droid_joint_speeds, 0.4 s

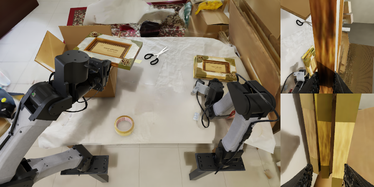R joints 3 107 24 66 26 -86, 404 -368 71, 88 -41 -26, 27 -5 96, 39. L joints -42 56 83 -50 -18 -98, 246 159 408, 85 -36 -39, 35 -16 92, 17. Camera -162 49 844, 55 0 -84, -2 -100 -1

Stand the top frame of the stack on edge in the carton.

[-0.01, -0.01, 0.00, 0.00, -0.02, 0.00, 0.60, 1.21, 0.52, 0.76, -0.64, 0.61, 0.35, 1.00]
